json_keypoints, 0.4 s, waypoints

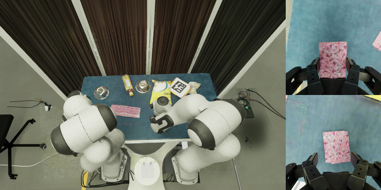R 274 -63 55, 1 0 -100, 34 -94 0, 68. L 270 439 98, 0 0 -100, 36 -93 0, 51. Camera -133 39 1189, 48 2 -88, 3 -100 0
{"right": {"points": [273.4, -62.5, 175.5, 259.1, -21.3, 55.3, 289.2, -103.9, 55.6]}, "left": {"points": [270.4, 439.7, 217.6, 282.7, 406.1, 97.7, 256.9, 472.5, 97.5]}}

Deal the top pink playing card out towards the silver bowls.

{"right": {"points": [278.6, -61.2, 158.2, 261.8, -20.6, 38.2, 294.8, -102.2, 38.2]}, "left": {"points": [272.6, 448.6, 151.5, 282.9, 420.2, 31.4, 261.8, 477.7, 31.6]}}
